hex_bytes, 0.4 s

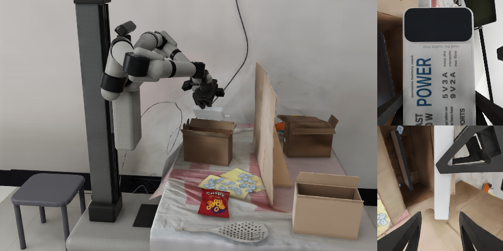R 95 527 1755, 20 83 52, 31 -55 77, 43. L 75 598 1824, 15 48 -87, -29 -81 -50, 69. Camera 826, 0 34 94, 100 0 0

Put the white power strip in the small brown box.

80080080080080080082A7FC800805800800800B1B
